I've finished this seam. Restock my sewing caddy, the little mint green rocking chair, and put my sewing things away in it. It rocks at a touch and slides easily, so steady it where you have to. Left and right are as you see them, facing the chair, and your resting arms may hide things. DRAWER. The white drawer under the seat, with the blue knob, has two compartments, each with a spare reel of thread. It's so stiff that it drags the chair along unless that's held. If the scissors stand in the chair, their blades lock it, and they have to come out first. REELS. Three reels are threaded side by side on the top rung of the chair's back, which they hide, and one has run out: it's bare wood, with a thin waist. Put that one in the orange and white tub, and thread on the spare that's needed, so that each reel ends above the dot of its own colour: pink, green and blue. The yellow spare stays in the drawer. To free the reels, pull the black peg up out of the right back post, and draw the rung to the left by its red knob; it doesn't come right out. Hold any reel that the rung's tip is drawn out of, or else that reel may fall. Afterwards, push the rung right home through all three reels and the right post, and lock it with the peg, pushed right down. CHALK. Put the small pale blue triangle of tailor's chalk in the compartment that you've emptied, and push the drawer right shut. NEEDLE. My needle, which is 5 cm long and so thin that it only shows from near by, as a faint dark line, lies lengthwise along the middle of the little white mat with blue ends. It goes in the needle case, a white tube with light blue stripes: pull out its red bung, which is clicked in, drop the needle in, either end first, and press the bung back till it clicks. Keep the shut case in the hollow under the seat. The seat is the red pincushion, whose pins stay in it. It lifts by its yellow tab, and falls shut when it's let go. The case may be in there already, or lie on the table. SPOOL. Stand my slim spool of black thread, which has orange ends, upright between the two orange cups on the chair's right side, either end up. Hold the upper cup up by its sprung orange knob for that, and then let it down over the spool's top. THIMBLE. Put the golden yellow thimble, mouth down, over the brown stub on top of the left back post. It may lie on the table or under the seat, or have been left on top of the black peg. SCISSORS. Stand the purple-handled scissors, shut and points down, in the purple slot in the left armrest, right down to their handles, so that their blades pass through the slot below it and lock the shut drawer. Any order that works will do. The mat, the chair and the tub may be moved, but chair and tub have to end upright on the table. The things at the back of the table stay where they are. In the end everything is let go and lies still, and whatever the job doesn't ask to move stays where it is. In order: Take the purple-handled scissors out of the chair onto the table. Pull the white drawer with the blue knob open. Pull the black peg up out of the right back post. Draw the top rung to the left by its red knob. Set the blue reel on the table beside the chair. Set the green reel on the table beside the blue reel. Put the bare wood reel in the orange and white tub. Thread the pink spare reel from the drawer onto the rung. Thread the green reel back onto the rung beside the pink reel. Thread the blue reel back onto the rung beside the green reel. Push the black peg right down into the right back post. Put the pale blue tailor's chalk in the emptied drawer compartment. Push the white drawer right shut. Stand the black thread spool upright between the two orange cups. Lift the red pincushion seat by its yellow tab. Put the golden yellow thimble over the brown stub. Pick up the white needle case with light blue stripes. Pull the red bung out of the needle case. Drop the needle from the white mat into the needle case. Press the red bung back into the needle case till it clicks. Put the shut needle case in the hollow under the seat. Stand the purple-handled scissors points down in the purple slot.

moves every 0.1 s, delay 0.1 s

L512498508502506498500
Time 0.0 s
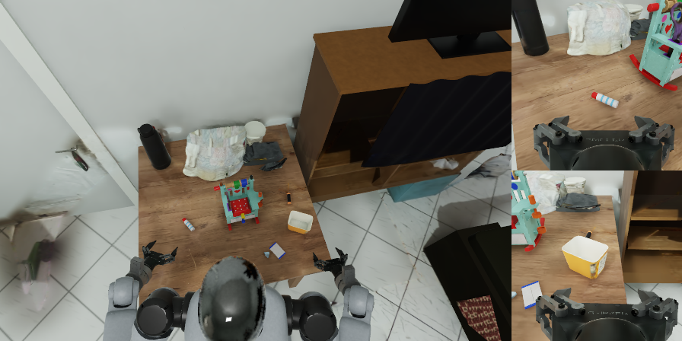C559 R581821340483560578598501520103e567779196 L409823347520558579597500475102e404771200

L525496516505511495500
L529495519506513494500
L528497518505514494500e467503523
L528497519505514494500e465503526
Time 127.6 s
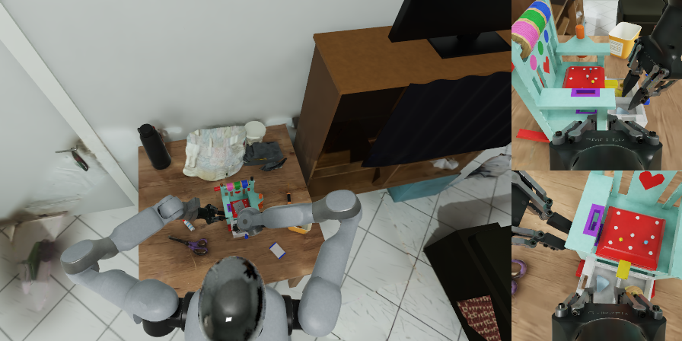C559 R488832371485594530589500546031e583727346 L474829380572566521526502404016e359750304

R520502478513496508470e543518476
R519505474512496509470
R519505475513496509480
R520506475513497509500
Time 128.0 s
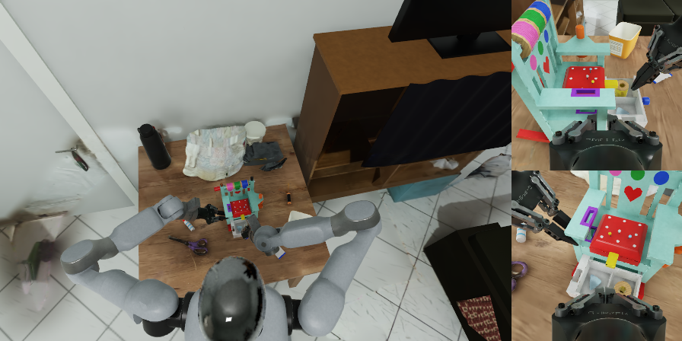C559 R495830367471582550586500551001e598731337 L474829380572566521526502404016e359750304

R517511477509497507500
R515516481506498505500
R507519493503499502500
R503523498
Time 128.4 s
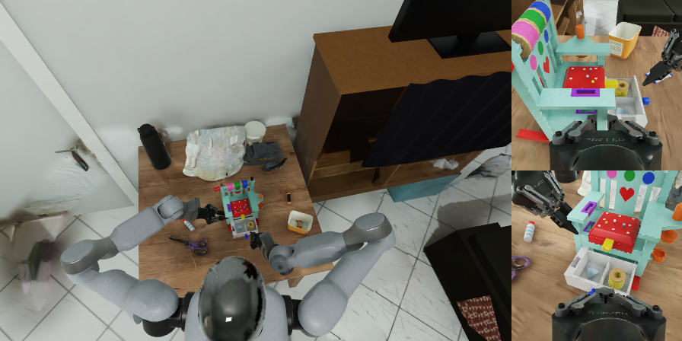C559 R500833362461570560584500554000e608736329 L474829380572566521526502404016e359750304

R498513511e499512500
R497507516e500508499
R495501526
R494499534
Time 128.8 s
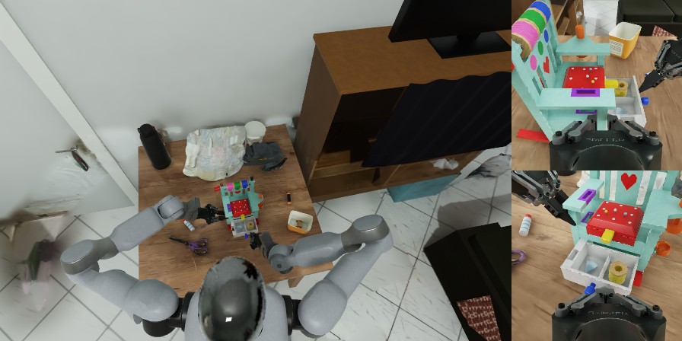C559 R500838364461571559584501555000e607740329 L474829380572566521526502404016e359750304

R497497527
R497496526
R496497526
R496496528e498504501
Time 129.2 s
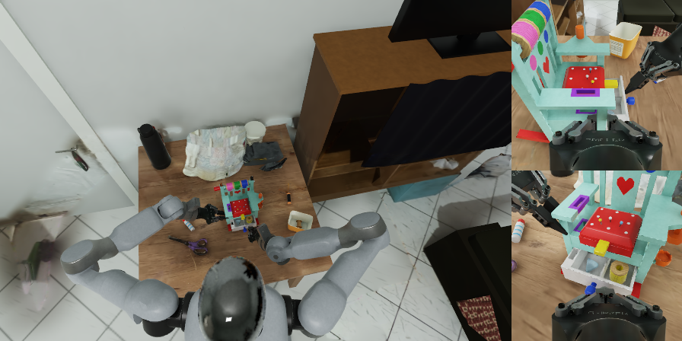C559 R497839373461572558584501555000e605740331 L474829380572566521526502404016e359750304

R499496519e501505499
R499496517
R499496517
R499496518
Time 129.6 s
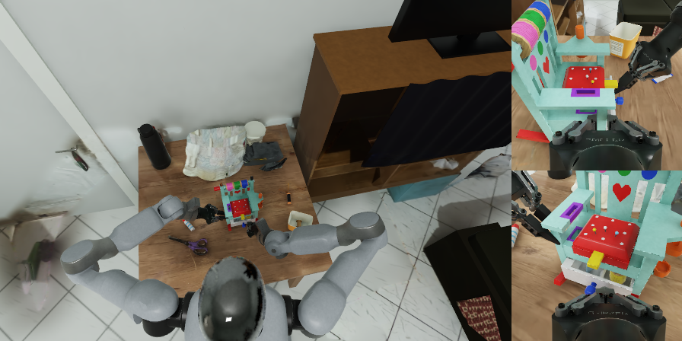C559 R496839378461571558583501555000e604741332 L474829380572566521527502404016e359750304

R499496516
R500496514
R500496513
R500496513
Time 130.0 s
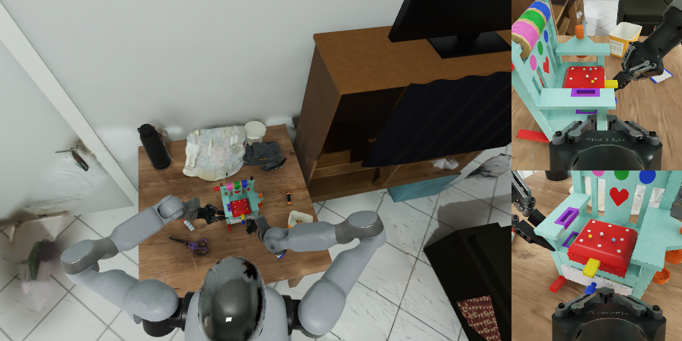C559 R495839381461571558583501555000e603741332 L474829380572566521527502404016e359750304

R500496514
R500496513
R501496512
R502495511
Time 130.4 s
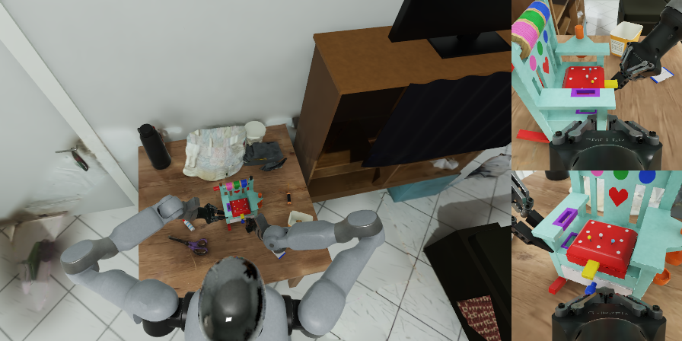C559 R495839383461572558583501555000e602741333 L474829380572566522527502404016e359750304

R502495510 L501500498
R502495510 L501500498
R502495510 L501500498
R502495510 L501500498
R502495510 L501500498
R502495510 L501500498
R502496502 L501500498
R502497493 L501500498
R507493482 L501500498500500500520
R511492471498499500500 L501500498500500500520
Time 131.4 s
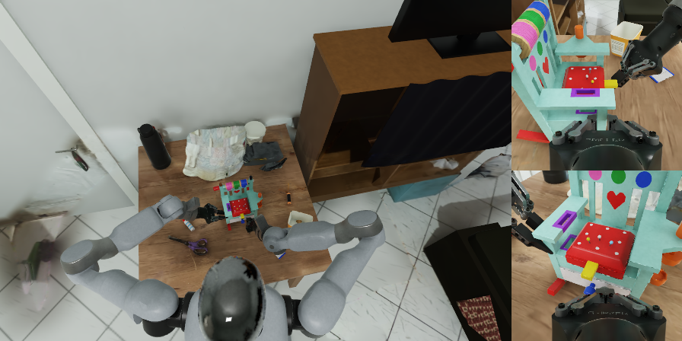C559 R496838382462570560584500554000e603740332 L474829380572566522527502404017e359750304

R518494482498494495500e519490483 L502500499500500500517
R522495499500490490500e515485487 L500500502500500500505
R527496515502489487500 L499501503
R530498521503488486500 L499501503
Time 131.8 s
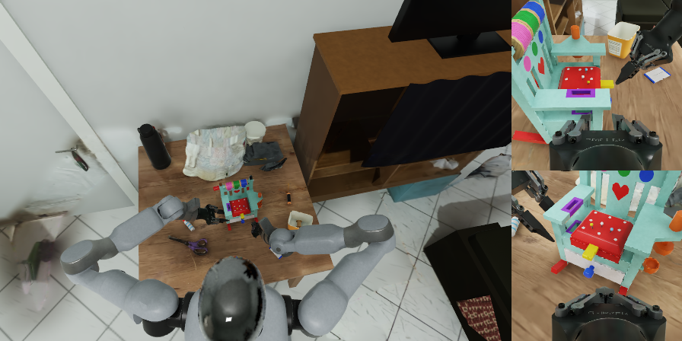C559 R503836377462575555578493563000e609736327 L474829379573566520526501403034e359750304

R533501524503489485500 L499500503
R533502524503489484500 L499500503
R532501524503488484500 L499501503
R532500524503488485500 L499501503
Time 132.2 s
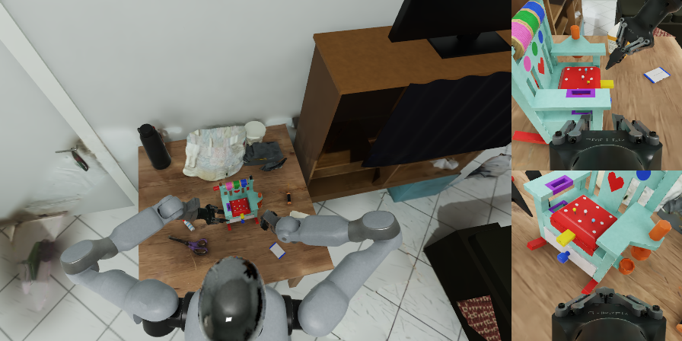C559 R513836384468579552564477573000e610728327 L474829379573566520526501403034e359750304

R533501524503488485500 L499500503
R533501523503488484500 L499500503
R530501521502489485500 L489490500
R527500520502490487500e481471510 L479479497501498501500
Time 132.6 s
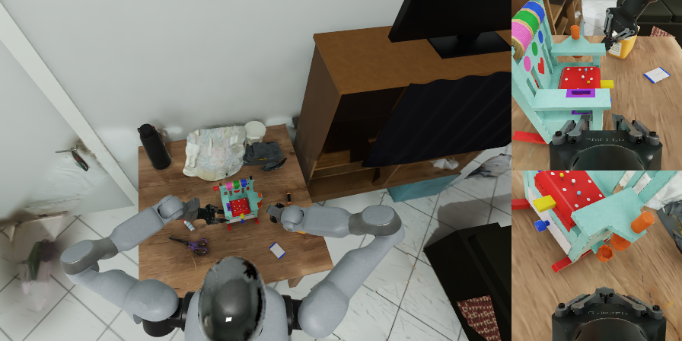C559 R526836394477584550540461583000e607718328 L473829379572566520526501403034e358749303

R522501516502493490500e481473510 L480476500
R522500515502493490500 L494472492502499499500
R522501514501491489500 L501470483501498498500
R521500515502492490500 L504470482501497498500
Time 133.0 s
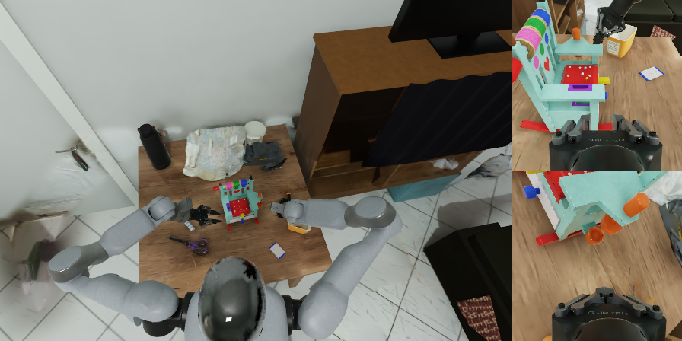C559 R533837399483585549526455586000e601709331 L467823376571567521528501404034e355745297

R525500518503491488500e479480509 L512476493502496497500
R529502520502489485500e474479511 L518480503503495497500
R533500524502487484500 L525487513503494496500
R533500524503488485500 L530491520503494496500
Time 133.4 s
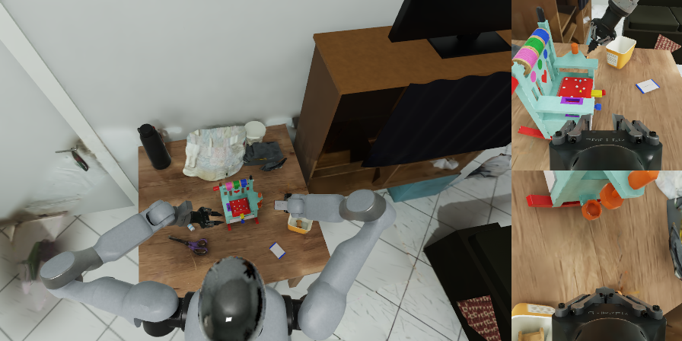C559 R543837407491586550501450587000e592702335 L471814372572564527535500406034e353742293

R522500514503477481500 L530494523503494496500
R507500504502465477500 L529494525504494496500
R502499500501461476500 L528495525504493496500
R504500499501461476500 L528494525503493496500
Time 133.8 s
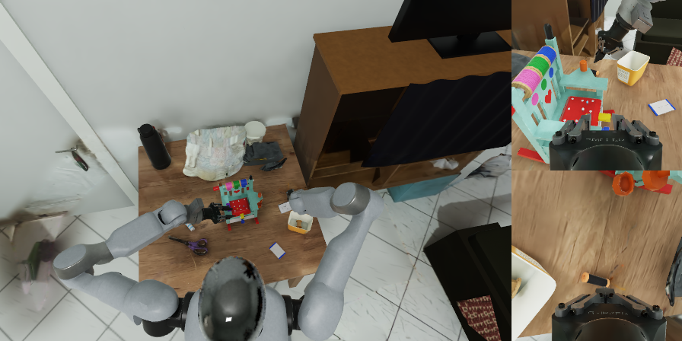C559 R549837412495586551462451578000e582696339 L482813379572560534541501409034e357747300

R505500499501461475500e476491505 L528494525503493496500
R504500499501461476500e483495503 L528494526503493496500
R501501498501466479500 L526495523503494496500
R501501498501471482500 L521495521503494496500
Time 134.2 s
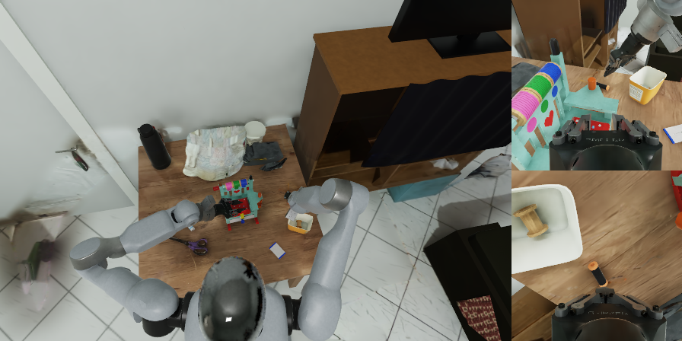C559 R549837413496586551409476533000e570691341 L495812388572555543550502414034e363755309

R501501498500476485500e497499500 L516495518502495497500
R503500499500487492500e518503497 L509494512502497498500
R499504499500496498534 L507494512502497498500
R498509498499497498534 L508495512502497498500e506498510
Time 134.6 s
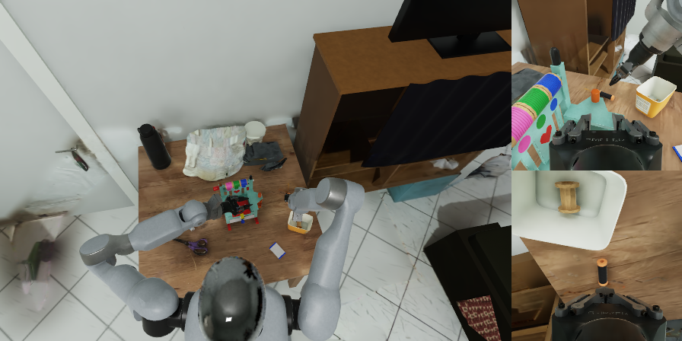C559 R549837412497586550400493506003e568691341 L501812393571552548555502416034e367759314

R499509499499497497527e512511502 L510494511501497498500e506496512
R501507500500497497510e518512500 L507495511501497499500
R498506499 L506495509
R498506499500499499500 L504496508
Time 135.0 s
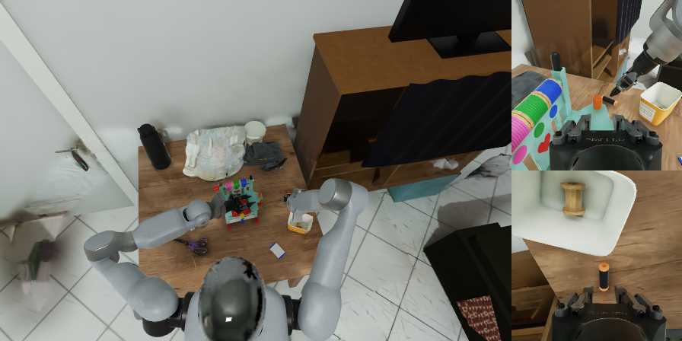C559 R549840412498587550400496502034e571694342 L504812396571550550557501418034e369759317

R499505500500498499500 L504495508502498499500
R499505501500498499500e513509500 L504495509502498499500
R501505500500499498500e516510499 L505496507e503496507
R499503499 L502496507e502494506
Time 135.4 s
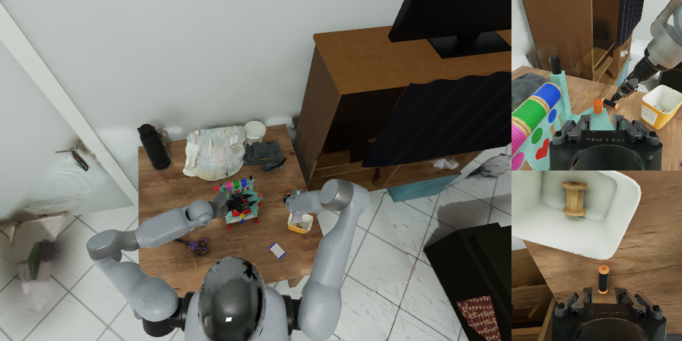C559 R549841412498587550400499499034e573696342 L506812397570550551558502418034e371760318

R497501499 L500495506
L500495505
L500495505
L500495505
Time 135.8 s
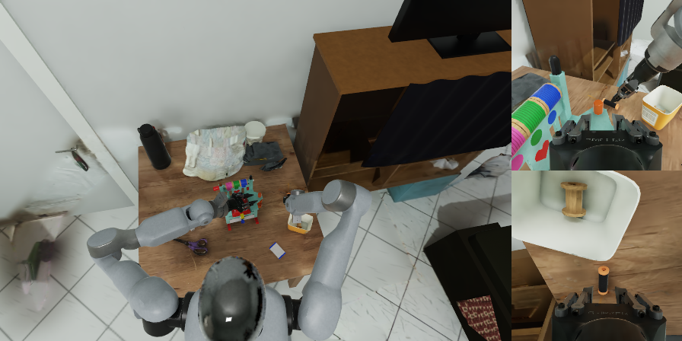C559 R549842412499587550400499500034e575697342 L506812398570550551558502419034e371759319

L500496503
L500497502
L501498501
hold
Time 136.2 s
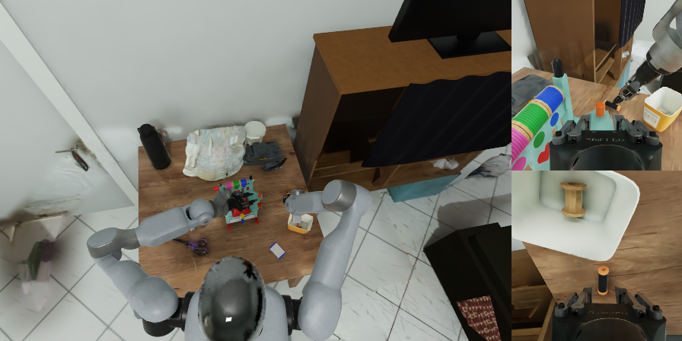C559 R549842412499587550400499500034e575697342 L506811398570549552558502419034e371759319

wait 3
R500508504 L505503504500499500500
R500513507 L509506507
R500514508e507517504 L509508507
R500507507e510512500 L503507505
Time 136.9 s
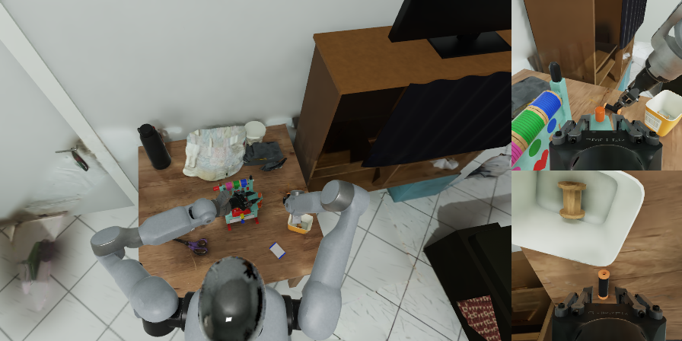C559 R549845413499587549400499499034e575701344 L509811400570548552559502419034e373760321

R501506506 L502506503
R500505506 L504506503
R500506505 L504506503
R499505505e507509500 L503506503e503495506
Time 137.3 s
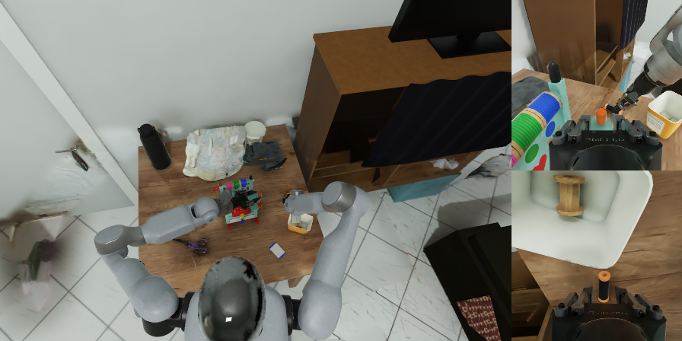C559 R549848415499587549400499500034e577705344 L511813402570549552559502419034e375761323

R500505505e508509499 L502506503e503494506
R501505505500500501500 L503505502
R501504505 L503505502
R500502504500500500466 L502504501499499500466
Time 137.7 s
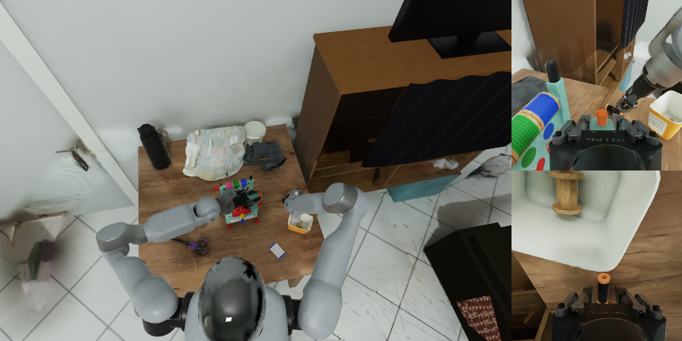C559 R549851416498587549400499499034e579708345 L512814403570549553559502419034e376760325

R500501503500500500466 L500503501499499500466
R499500502500500500477e504503499 L500503500500500500477
R500500502501500500483e505503499 L500502500500500500482
R500500501501500500483 L500502500500500500482e500496502
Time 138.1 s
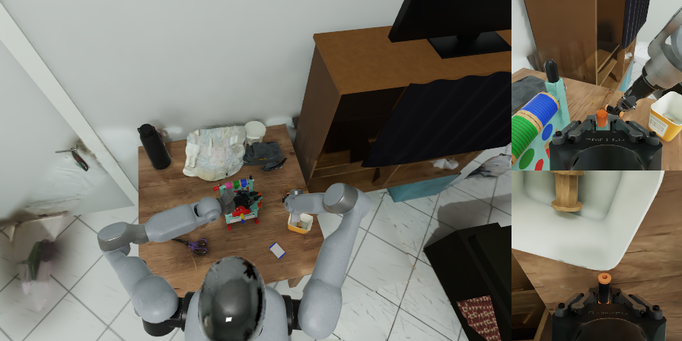C559 R549851416498587549400499499018e579709345 L513814403570549553560502420018e377760325

R501500501500500500483 L500502500500500500482e500496502
L499502499
L499502499
L499502500
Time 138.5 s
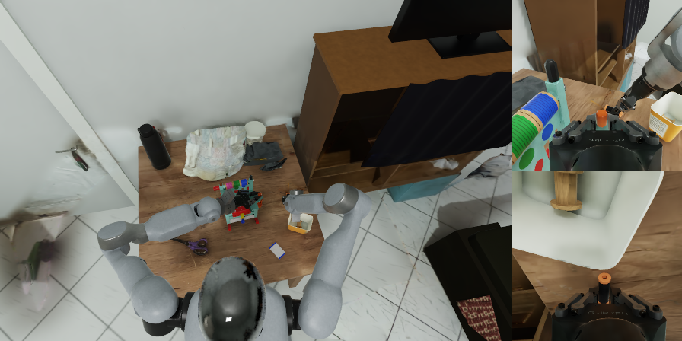C559 R549851417498587549400499499018e579709344 L513814403570548553560502420018e377760326

L499502500
R499483499 L500489500
R497467499 L500476501
R491470499498500507490 L501478501
R486483497495500514490e527494484 L501488501
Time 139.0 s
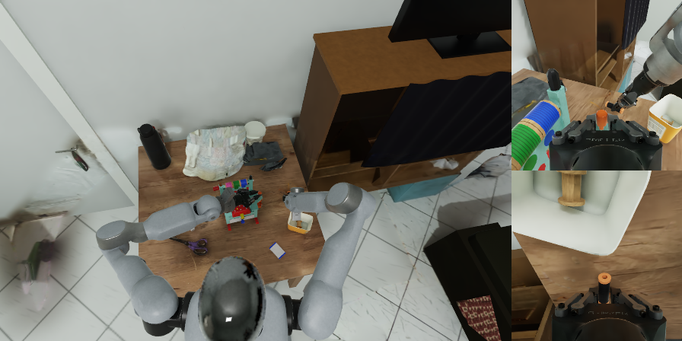C559 R548844416497588548400497499018e582704342 L512810403569549552560501420018e377758326

R487491495494501516490e531503484 L500495501
R485489498496501517490 L500496501
R484491496495500517490 L500496501e499490504
R486492495494501516490 L500497501e499489504
